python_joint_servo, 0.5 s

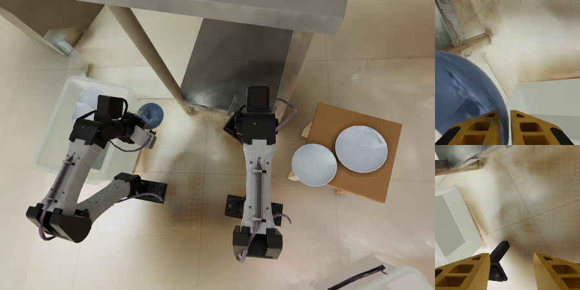R joints 7 74 76 -78 -22 35, 235 -139 423, 18 41 -90, -38 -81 -45, 33. L joints -3 60 53 -62 4 109, 225 209 356, 36 -8 -93, -86 37 -36, 5. Camera 31 -214 1126, 21 17 -96, 17 -98 -14
right.servo_j([0.121, 1.289, 1.318, -1.360, -0.387, 0.605])
right.gripper.move(0.033)
left.servo_j([-0.061, 1.049, 0.919, -1.076, 0.065, 1.903])
left.gripper.move(0.005)

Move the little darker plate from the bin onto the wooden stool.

right.servo_j([0.429, 1.446, 1.448, -1.348, -0.364, 0.631])
right.gripper.move(0.034)
left.servo_j([-0.362, 1.054, 0.907, -1.061, 0.068, 1.835])
left.gripper.move(0.000)
